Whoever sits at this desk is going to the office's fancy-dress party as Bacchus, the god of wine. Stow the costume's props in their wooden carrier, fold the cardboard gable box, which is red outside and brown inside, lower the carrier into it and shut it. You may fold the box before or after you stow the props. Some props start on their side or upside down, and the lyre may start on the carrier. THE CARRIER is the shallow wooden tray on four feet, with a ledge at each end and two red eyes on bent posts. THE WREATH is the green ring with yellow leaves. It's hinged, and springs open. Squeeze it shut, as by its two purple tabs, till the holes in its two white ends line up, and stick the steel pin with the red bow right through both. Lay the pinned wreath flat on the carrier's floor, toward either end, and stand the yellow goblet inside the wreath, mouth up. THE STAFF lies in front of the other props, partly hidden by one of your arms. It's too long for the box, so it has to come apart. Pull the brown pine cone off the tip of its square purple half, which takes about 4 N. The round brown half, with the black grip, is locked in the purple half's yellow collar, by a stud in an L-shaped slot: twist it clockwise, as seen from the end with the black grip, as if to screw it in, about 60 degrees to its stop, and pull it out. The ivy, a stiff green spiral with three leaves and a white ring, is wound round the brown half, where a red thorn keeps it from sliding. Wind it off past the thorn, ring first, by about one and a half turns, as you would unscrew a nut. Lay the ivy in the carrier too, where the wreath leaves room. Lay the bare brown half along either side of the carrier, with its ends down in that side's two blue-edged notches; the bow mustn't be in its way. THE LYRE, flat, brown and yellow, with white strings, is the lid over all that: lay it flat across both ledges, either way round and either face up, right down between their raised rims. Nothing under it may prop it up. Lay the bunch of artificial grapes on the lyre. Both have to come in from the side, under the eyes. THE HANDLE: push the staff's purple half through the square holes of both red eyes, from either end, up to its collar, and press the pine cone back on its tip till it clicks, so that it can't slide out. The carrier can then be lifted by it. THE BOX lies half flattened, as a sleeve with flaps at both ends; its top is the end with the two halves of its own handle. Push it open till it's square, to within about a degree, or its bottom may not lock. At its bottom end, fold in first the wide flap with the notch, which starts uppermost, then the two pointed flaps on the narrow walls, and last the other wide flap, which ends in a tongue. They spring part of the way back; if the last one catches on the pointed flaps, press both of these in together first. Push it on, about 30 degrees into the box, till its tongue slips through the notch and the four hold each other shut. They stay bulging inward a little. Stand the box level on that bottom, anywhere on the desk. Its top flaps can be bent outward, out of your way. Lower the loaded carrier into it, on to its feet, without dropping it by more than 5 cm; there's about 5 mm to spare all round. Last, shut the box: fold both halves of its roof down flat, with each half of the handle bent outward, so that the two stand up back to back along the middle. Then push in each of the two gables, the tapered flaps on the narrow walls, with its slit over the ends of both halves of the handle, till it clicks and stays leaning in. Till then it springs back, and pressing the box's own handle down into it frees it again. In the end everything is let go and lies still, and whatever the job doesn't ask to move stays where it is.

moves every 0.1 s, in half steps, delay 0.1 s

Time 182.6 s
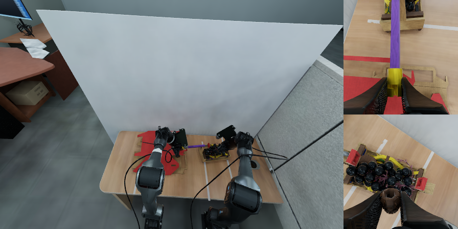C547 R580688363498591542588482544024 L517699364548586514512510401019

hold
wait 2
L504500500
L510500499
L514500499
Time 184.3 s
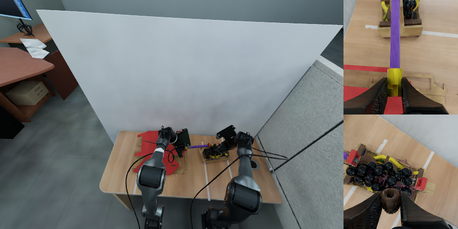C547 R580688363497591542588482544024 L521700363549586513511508401019

L500504502
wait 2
L500502502
L500500504
L506500506
L510500505
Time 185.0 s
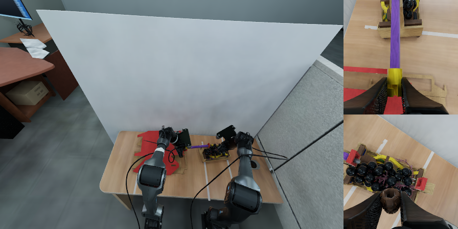C547 R580688363497591542588482544024 L522700364549586512511508401019

L512500503
L514500503
L516502503
L516504503
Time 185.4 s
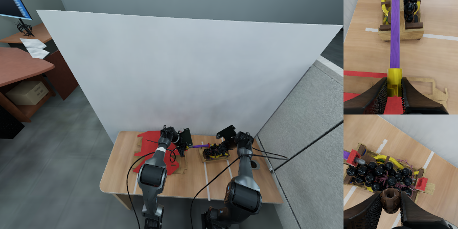C547 R580688363497591542588482544024 L524700364549586513511508401019

L510502501
L504502502
hold
hold
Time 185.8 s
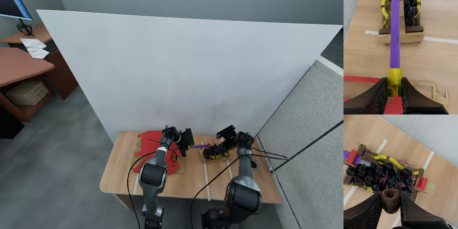C547 R580688363497591542588482544024 L526700365549586513511508401019

L498502500
L496502500
L496504500
L498502500
L498502500
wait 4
L512502501
L526502502
L538502505
L544502505498500502490
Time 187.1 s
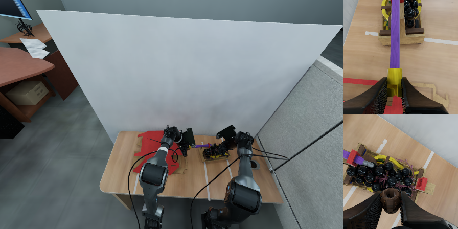C547 R580688363497591542588482544024 L529700365548587513512508401019

L546502505
L546500505
L546500505
L546500505
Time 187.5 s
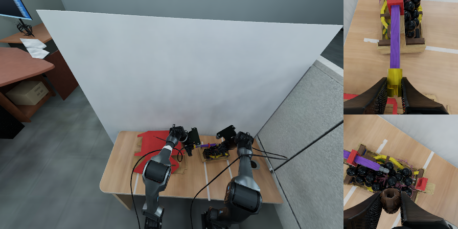C547 R580688363497591542588482544024 L536700366547587512512508401019

L542500503
L538500503
L532500504
L522498503
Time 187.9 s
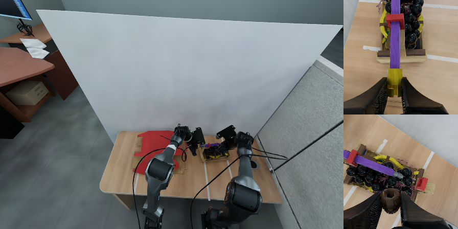C547 R580688363497591542588482544024 L541700367547587512512508401019

L520498501
L520500501
L522500501
L524500502500500498490
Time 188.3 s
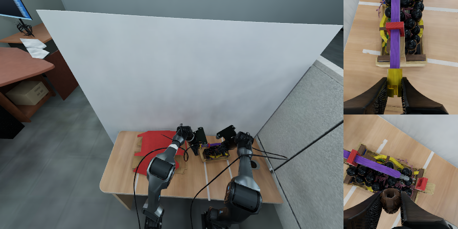C547 R580688363497591542588482544024 L544700367547587512512508401019

L522500503
L516500501
L510500499
L508500499
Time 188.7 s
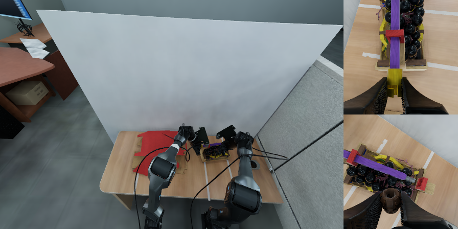C547 R580688363497591542588482544024 L546700367547587513512508401019

L508500499
L508500499
L506500500
hold
hold
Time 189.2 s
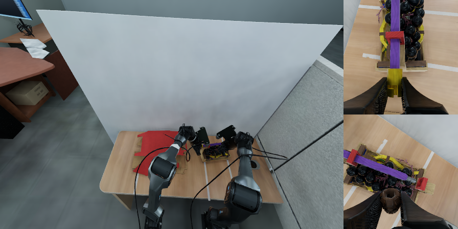C547 R580688363497591542588482544024 L546700367547587513512508401019

hold
L504498500
L508498499500500502490
L510496499
L508494499500500504490
L502496500
L498496498
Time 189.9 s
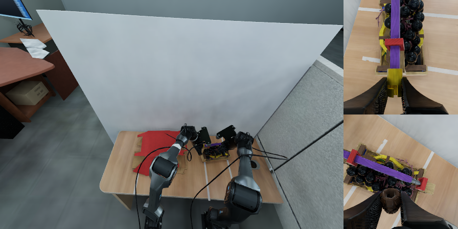C547 R580688363497591542588482544024 L549700367547588513512508401019

L494496498
L494496496
L494496496
L494496498
L494496498
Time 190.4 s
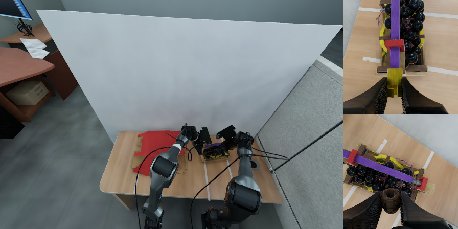C547 R580688363497591542588482544024 L549700367546588513512508401019

L494498498
L496498498
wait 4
L500496500500498502490
L504496502
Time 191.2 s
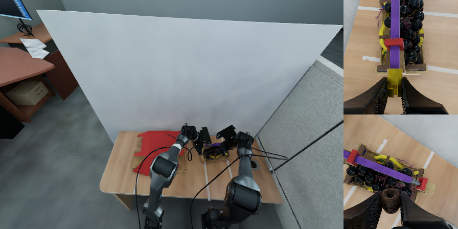C547 R580688363497591542588482544024 L548700367545588513512508401019

L510496501
L516498501
L520498503
L522500503
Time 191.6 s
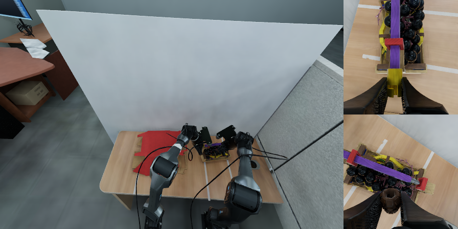C547 R580688363497591542588482544024 L549699367544589513513508401019

L518500503
L514500503
L512500503
L510500501
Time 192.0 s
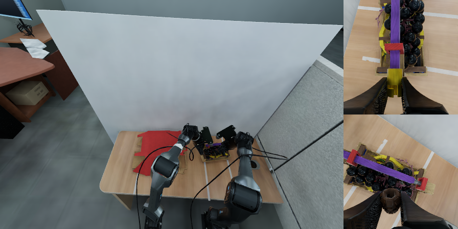C547 R580688363497591542588482544024 L550699367544589513512508401019

L510500501
L510500501
L508500501
L506500502
L504500502
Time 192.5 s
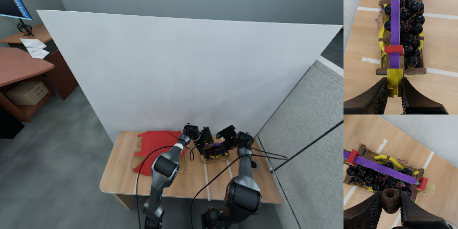C547 R580688363497591542588482544024 L551699367544589513512508401019

L504498502
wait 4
R513498507497488490490 L504500502
R525496512495476480490 L508498501
R535496518492464472490 L510498501
R541502515488460471490 L512500501
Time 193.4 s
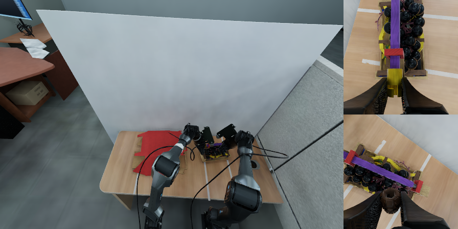C547 R582686365500591542582476551024 L552699367544589513512508401019

R543508515486460469490 L512500503
R545508513484460469490 L510498503
R547510513484460469490 L510498503
R549512513482460471490 L510498501
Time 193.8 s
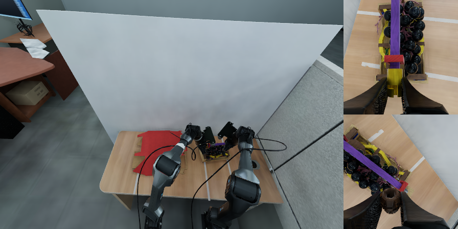C547 R588686368506592538564468570024 L554700368544589513512508401019

R549518513482460471490 L512498501
R549522513482460471490 L512498501
R549526513482460471490 L510498501
R551528513482462471490 L506498500
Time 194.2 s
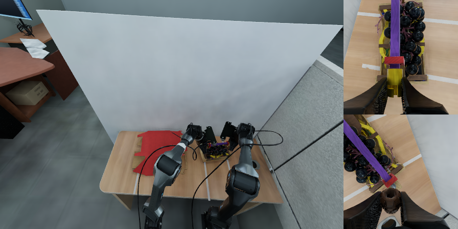C547 R595688371512594533541465584024 L555700368544589513512508401019

R551532511480462471490
R551534513480462471490
R539526509487472481490
R535524510489474483490
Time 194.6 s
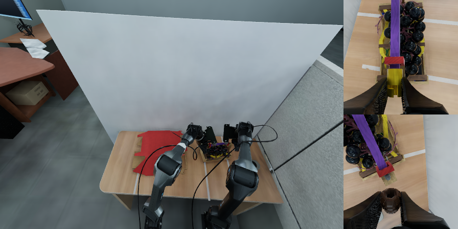C547 R601692372518595527518470594024 L555700368544589513512508401019

R535522510489476483490
R535522512489476483490
R529518508491484487490
R525518508493486488490
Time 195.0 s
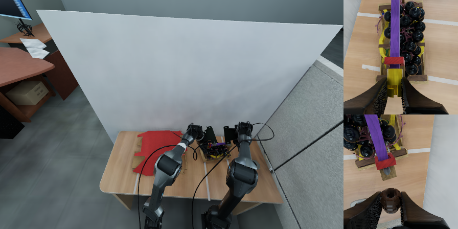C547 R604695373521595525505474596024 L556700368544589513512508401019

R524516506493486488490
R525516508493486488490
R525516508491484489490
R525516508491484489490
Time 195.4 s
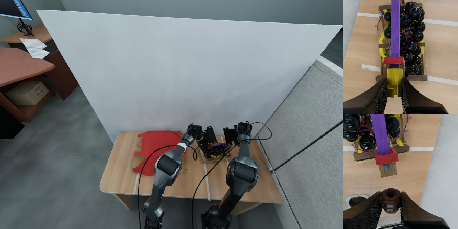C547 R606697374523594524497476597024 L556700368544589513512508401019

R522516507493486490490
R518512503495492492490
R516508503498496494490
R512508501
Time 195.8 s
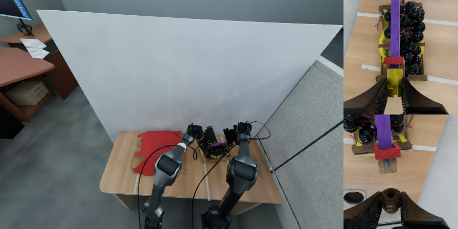C547 R607697375525594523491478597024 L556700368544589513512508401019

R510510501
R510510501
R510510501
R508508499
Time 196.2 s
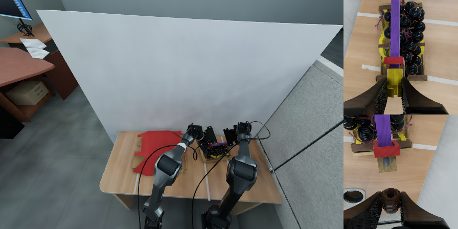C547 R608698375526594523491479597024 L556700368544589513512508401019

R506504498
hold
hold
hold
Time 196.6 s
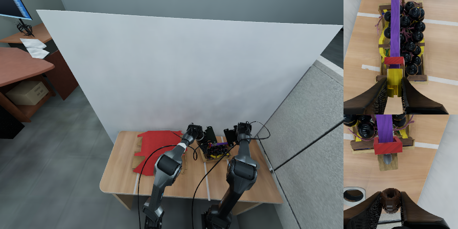C547 R609698375527594523490479597024 L556700368544589513512508401019

hold
R492504501 L502500502
R486504501500500502490 L504500502
R486506499
R484504499 L504502502
R478502501500500504490 L504502502
R478500501 L504502502
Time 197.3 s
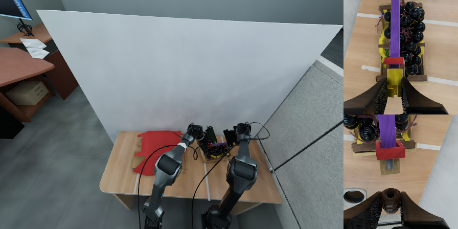C547 R608700375526594522490480598024 L556700368544589513512508401019

R478500501 L506502502
R474500500500500504490 L506502502
R476498500 L504502502
R482496501 L502502502
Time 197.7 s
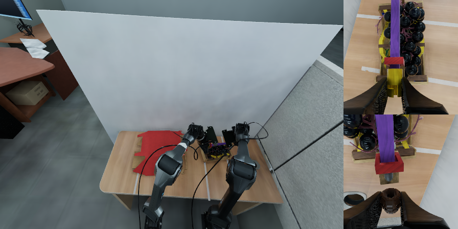C547 R606701375525594521490481598024 L557700368544589513512508401019

R486494499 L502502502
R488492501 L502502502
R488492501
R488490501
R490492501
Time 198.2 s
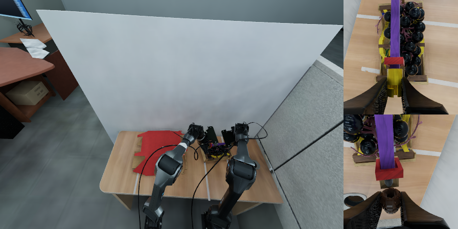C547 R605701375525594521490481598024 L557700368544589513512508401019

R494496500
R496498498
hold
hold
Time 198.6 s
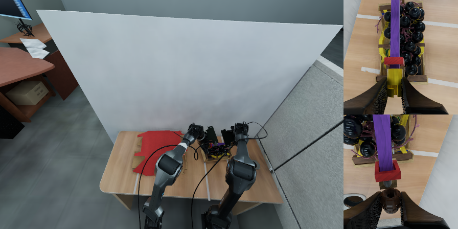C547 R604700375525594522490480597024 L557700368544589513512508401019

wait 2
R500500496500500504490
R500500494498500506490
R500500494
R504500496
R506498498
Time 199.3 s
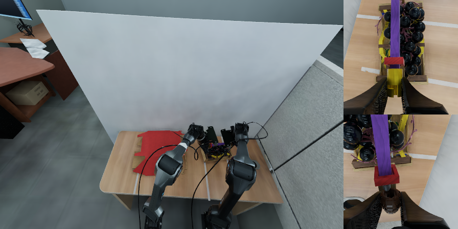C547 R603700375522595522491479597024 L557700368544589513512508401019

R508498499
R506498500
R504498502
hold
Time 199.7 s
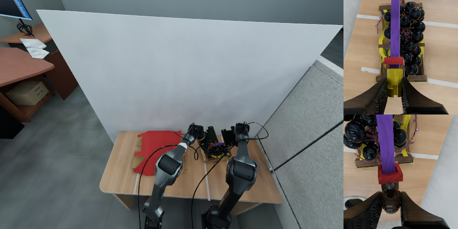C547 R604700374522595522491480597024 L557700368544589513512508401019

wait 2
R500504500
hold
R496504498
R490504497
R484504497
R480504495500500498490
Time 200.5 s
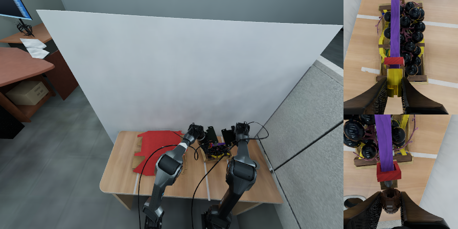C547 R604700374522595522491480597024 L557700368544589513512508401019

R478502493
R478498495
R482494499
R480496499
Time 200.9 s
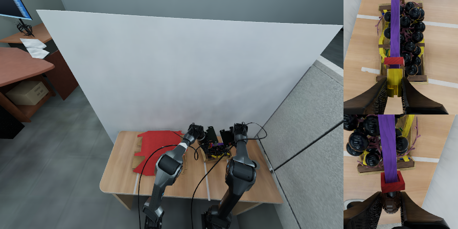C547 R601700374522595521491480598024 L557700368544589513512508401019

R478498497
R476498496
R476500496
R472500494
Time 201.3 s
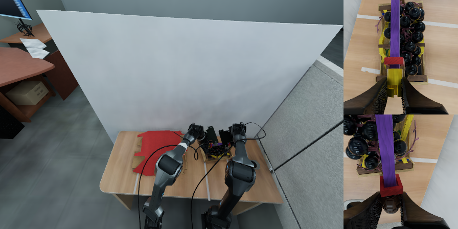C547 R600700374524595522491479597024 L557700368544589513512508401019

R474498496
R474498498
R474498498
R474498498
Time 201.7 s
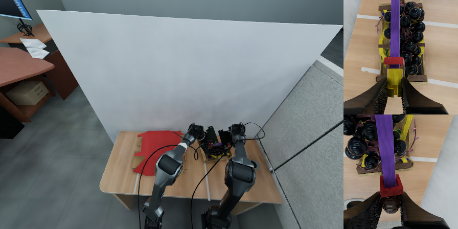C547 R600700374525594522491479597024 L557700368544589513512508401019

R474498498
R474498498
R480498497
R482500497
R484500497
